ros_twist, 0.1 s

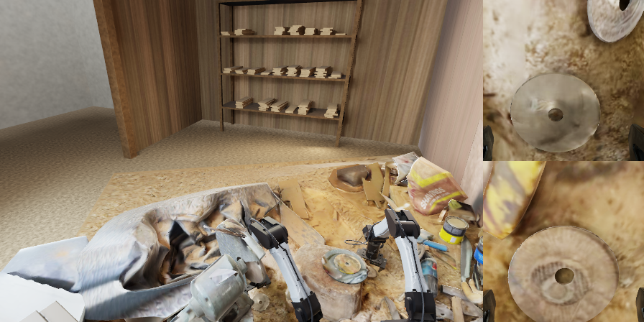R 442 -261 -114, 13 -12 -98, -58 -82 2, 97. L 314 349 -125, 15 -22 -97, 30 -92 25, 94. Camera -621 455 998, 91 -3 -41, -3 -100 0

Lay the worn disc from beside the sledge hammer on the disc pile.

right_twist: {linear: {x: 0.000, y: 0.000, z: 0.000}, angular: {x: 0.00, y: 0.00, z: 0.00}}
right_gripper: {position: 0.097}
left_twist: {linear: {x: 0.000, y: 0.000, z: 0.000}, angular: {x: -0.02, y: 0.02, z: 0.00}}
left_gripper: {position: 0.095}
